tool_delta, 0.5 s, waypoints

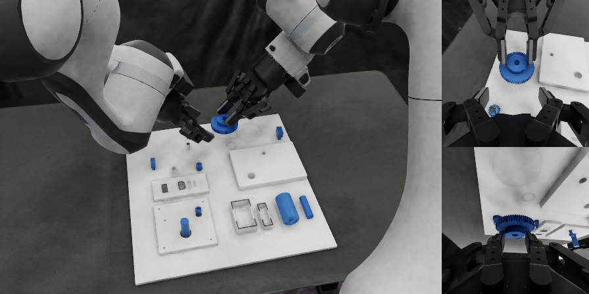R 18 632 699, -69 64 -32, 42 0 -91, 30. L -43 648 677, 60 76 26, 41 0 -91, 75. Camera 720, 0 73 69, 100 0 0

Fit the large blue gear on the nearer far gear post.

R500500500500500500470 L500505499501499499501
